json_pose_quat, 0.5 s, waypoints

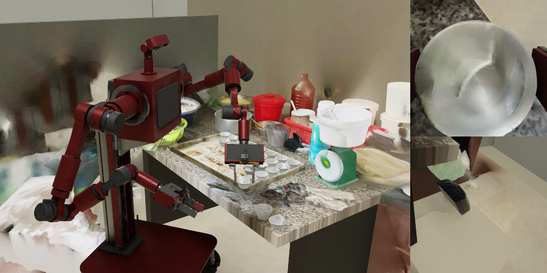R 395 -439 79, 93 -3 -36, 9 -95 31, 92. L 498 -170 91, 18 -55 -82, -95 -32 1, 65. Camera 850 -1618 820, -32 88 -34, 94 34 0
{"right": {"position": [0.395, -0.439, 0.079], "rotation": [0.104, 0.816, 0.123, 0.554], "gripper": 0.092}, "left": {"position": [0.498, -0.170, 0.091], "rotation": [0.180, 0.776, -0.553, 0.245], "gripper": 0.065}}

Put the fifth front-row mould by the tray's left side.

{"right": {"rotation": [0.104, 0.816, 0.124, 0.555]}, "left": {"position": [0.415, -0.005, 0.099], "rotation": [0.236, 0.626, -0.715, 0.204], "gripper": 0.062}}
